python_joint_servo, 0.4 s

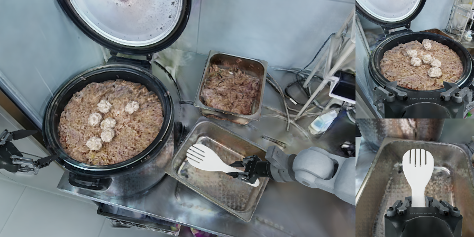R joints -145 -22 75 114 65 -17 -14, 405 -155 81, 28 57 -77, 89 -45 0, 31. L joints 154 -25 -123 -113 -63 32 52, 399 368 333, 59 -56 -57, -68 -73 1, 102. Camera 95 34 951, 51 -1 -86, -2 -100 0
right.servo_j([-2.538, -0.389, 1.311, 1.998, 1.128, -0.288, -0.249])
right.gripper.move(0.031)
left.servo_j([2.684, -0.431, -2.142, -1.974, -1.101, 0.561, 0.911])
left.gripper.move(0.102)

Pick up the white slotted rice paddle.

right.servo_j([-2.496, -0.317, 1.328, 2.066, 1.163, -0.322, -0.221])
right.gripper.move(0.000)
left.servo_j([2.681, -0.404, -2.146, -1.960, -1.101, 0.557, 0.917])
